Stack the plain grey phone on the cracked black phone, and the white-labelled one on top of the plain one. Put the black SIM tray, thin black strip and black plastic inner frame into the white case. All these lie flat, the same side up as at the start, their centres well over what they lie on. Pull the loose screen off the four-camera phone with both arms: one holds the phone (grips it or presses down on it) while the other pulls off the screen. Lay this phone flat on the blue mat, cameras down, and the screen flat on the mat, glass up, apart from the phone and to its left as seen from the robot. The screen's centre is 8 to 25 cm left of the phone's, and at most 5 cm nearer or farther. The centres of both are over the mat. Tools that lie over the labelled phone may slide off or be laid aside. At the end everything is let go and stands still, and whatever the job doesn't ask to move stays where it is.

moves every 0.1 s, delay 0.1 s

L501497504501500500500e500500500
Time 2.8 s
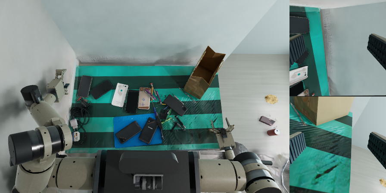C572 R616782303498538592594469515076e613740165 L400731350499565576502424565076e440637260

L504487517505500500500e499498498
L510472533510499500500e498497496
L517458545514498498500e498495493
L525444553518497496500e497494493
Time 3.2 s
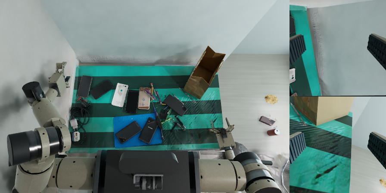C572 R616782303498538592594469515076e613740165 L403722360498556583501417556076e439636259

L532431556520496493500e496493491
L540419554521496489500e495492490
L547409547521495485500e494491488
L553404536520495480500e493490487
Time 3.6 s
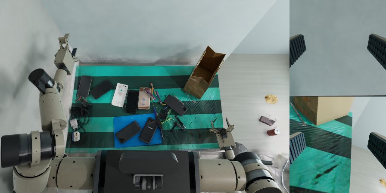C572 R616782303498538592594469515076e613740165 L419691384497529596485405528076e438633255

L558403522517496475500e492490486
L562404509513498471500e492490485
L567407496509501468500e492491485
L570412482505505467500e491491484
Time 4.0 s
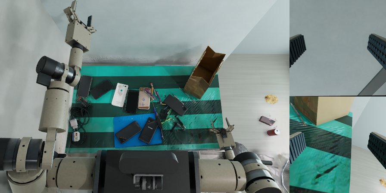C572 R616782303498538592594469515076e613740165 L445649391499508600446416506076e434629249

L573417469502510467500e491491484
L574422458499513468500e491492484
L572426448497516472500e491493486
L567430440496519476500e492494486
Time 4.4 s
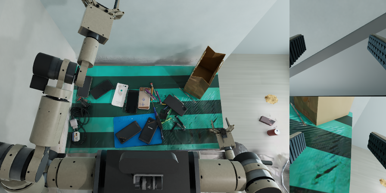C572 R616782303498538592594469515076e613740165 L477615376518505598415451518076e431625243

L558437436496520479500e492495487
L549444437497518484500e493495489
L538455444498516488500e495497492
L526467457499512491500e496498493
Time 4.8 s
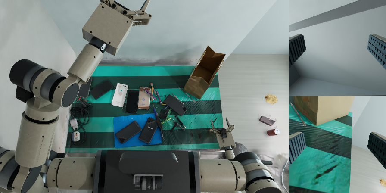C572 R616782303498538592594469515076e613740165 L500589349546503589413478545076e427623238

L513481474500507496500e497499496
L504493491500503499500e499499499
L500498499
hold
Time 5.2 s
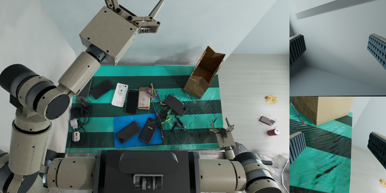C572 R616782303498538592594469515076e613740165 L505582339554501584417484553076e426623237

hold
hold
L498498498e500500498
L494492492501499500500e500500494
L490484483e500500489
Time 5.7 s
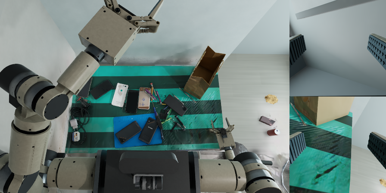C572 R616782303498538592594469515076e613740165 L505582338554501584417483553076e426623236

L487477473502499500500e499500485
L484471462504499501500e498500479
L482468450505500502500e498501475
L482467439507500503500e498503471
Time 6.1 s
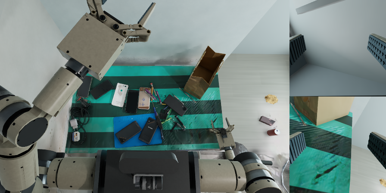C572 R616782303498538592594469515076e613740165 L499572325553498585417481552076e426623229

L483469428508500504500e497504469
L486474417509501506500e496506468
L488483409510501509500e495507468
L489495405510500512500e494509467
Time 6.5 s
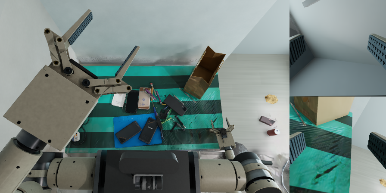C572 R616782303498538592594469515076e613740165 L492561292555493583420468550076e424625216

L490508404510500514500e492511467
L490521406510498516500e493514466
L487534413510495518500e492515466
L485546423509494519500e492518465
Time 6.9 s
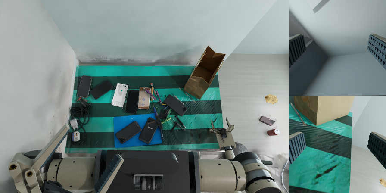C572 R616782303498538592594469515076e613740165 L487568251555494583429444543076e421630201

L479553435508490520500e491520466
L474559446506488519500e491520468
L471560456504487517500e490520471
L466558466503486516500e492523472
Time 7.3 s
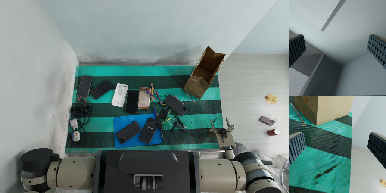C572 R616782303498538592594469515076e613740165 L477592225543501590444421527076e417638188

L464554473502485514500e493522475
L464548479501485511500e494519480
L469542483499488509500e494517484
L473533487499490507500e495514487
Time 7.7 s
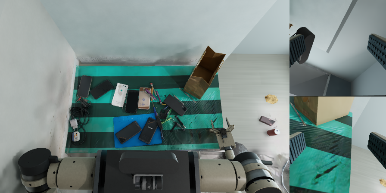C572 R616782303498538592594469515076e613740165 L462616214522507597457411516076e413646178

L480523491500492505500e496510491
L488513495500495502500e498506495
L496504498e499503498
hold
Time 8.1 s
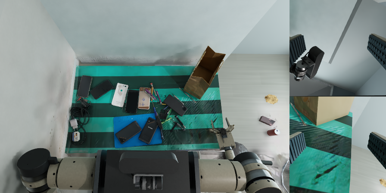C572 R616782303498538592594469515076e613740165 L455624211512508599461409512076e412650175

hold
hold
hold
L500501499e498500499
L500503495502500501500e498503497
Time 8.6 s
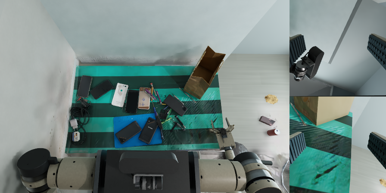C572 R616782303498538592594469515076e613740165 L455624211512508599461409512076e412651174

L501506491505499503500e498508493
L501509486507498503500e499513490
L501512482509498504500e500517488
L502516479512498506500e498522486
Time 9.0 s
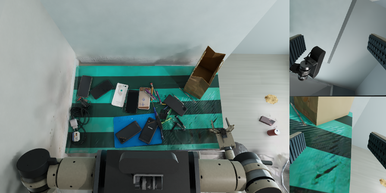C572 R616782303498538592594469515076e613740165 L455627207510501599464407504076e412655171

L502519476514496506500e499526484
L501522474515495506500e502531484
L502526473517495507500e500535484
L502530473520494507500e499539484
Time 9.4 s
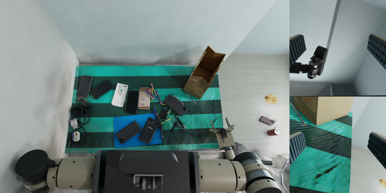C572 R616782303498538592594469515076e613740165 L455636196505480598474405482076e412667165

L502534473521493507500e500544486
L501537473523492508500e501548488
L501541475525491508500e500552491
L500544478526490507500e501555495
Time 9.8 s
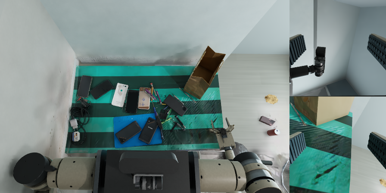C572 R616782303498538592594469515076e613740165 L456651185498449586488415449076e412686160

L500546481527489506500e501558500
L500548484528489505500e501560505
L499549488529488505500e501561510
L498550492531487504500e500561516
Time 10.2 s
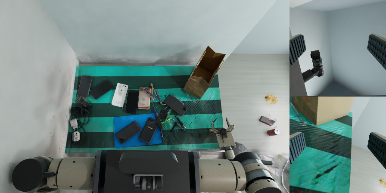C572 R616782303498538592594469515076e613740165 L455671178491419558505442419076e412711160

L498550496532487503500e501561522
L498550500533486501500e501560529
L497549503533486500500e501558535
L497548507533486499500e500554540
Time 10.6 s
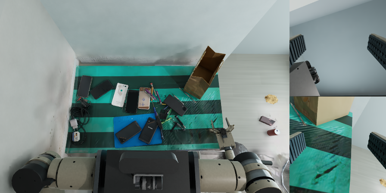C572 R616782303498538592594469515076e613740165 L454692177486402511525486404076e412737171

L496547511534487498500e500550545
L496545514535487497500e500546550
L496543517535487496500e499541554
L496541519535488495500e500535558
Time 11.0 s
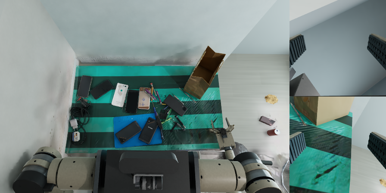C572 R616782303498538592594469515076e613740165 L452711182484410459545531416076e413758191

L496539521534489494500e500529560
L497536524534489493500e500523562
L497534526534490493500e500517563
L497531527533491493500e500510562
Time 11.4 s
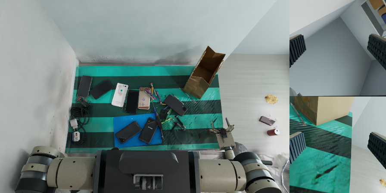C572 R616782303498538592594469515076e613740165 L451727191487444418562560449076e413769216

L497529528532492492500e500505561
L497526529532494492500e500499560
L498523529531494492500e501495557
L499521530529495492500e500491553
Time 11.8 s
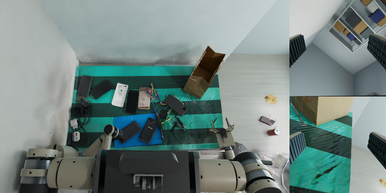C572 R616782303498538592594469515076e613740165 L449739203492490401575565487076e414771242

L499519530527496492500e500487550
L499516529526496493500e500485545
L499513528525497493500e500483541
L499511527522498494500e500482538
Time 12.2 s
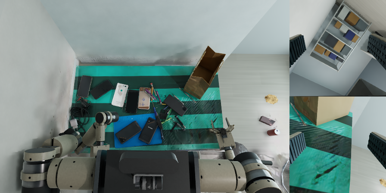C572 R616782303498538592594469515076e613740165 L449746215499530405582555516076e414765263

L500509525520498494500e499482532
L500508522518498495500e500483528
L500506520516499496500e500484523
L501504517513499496500e500486519
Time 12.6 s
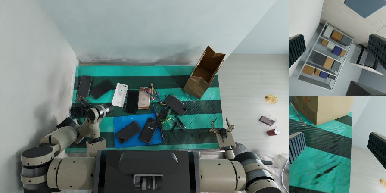C572 R616782303498538592594469515076e613740165 L448750225504555417586540531076e414758276

L501503514510499497500e500489514
L501502510507499498500e500492510
L501501506504499499500e500495506
L501501503e500498502
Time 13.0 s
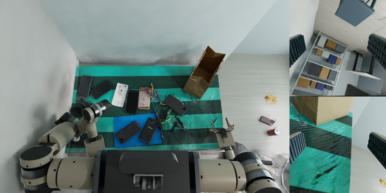C572 R616782303498538592594469515076e613740165 L448751230507565425588532536076e414754282

L501501502
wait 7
L503501501e500499501
L509504503502499500500e500497503
L517509507504497501500e500494506
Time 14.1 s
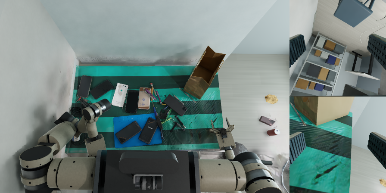C572 R616782303498538592594469515076e613740165 L450751231508566426587531537076e414753282

L524515513506495502500e499491509
L529523519509495502500e498489511
L531531526513495503500e498487513
L530539535516495504500e498485514
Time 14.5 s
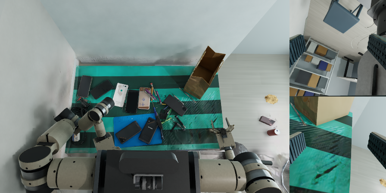C572 R616782303498538592594469515076e613740165 L461760238512575435584528547076e413750286

L526545544519496504500e497484514
L520549553521497505500e496484514
L512550561523499505500e496484513
L504547566524501506500e496484512
